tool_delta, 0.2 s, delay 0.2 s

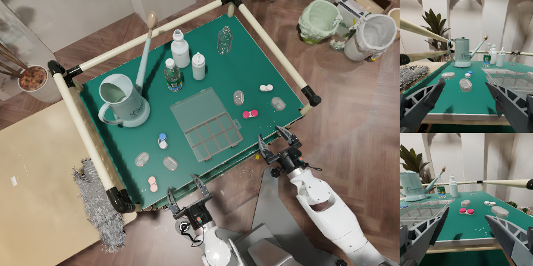R 251 879 260, -49 11 87, 87 7 48, 86. L -75 870 70, -48 12 87, 87 -2 49, 85. Camera 940, -1 96 28, 100 1 0

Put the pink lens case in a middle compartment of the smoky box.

L499500500494472504486
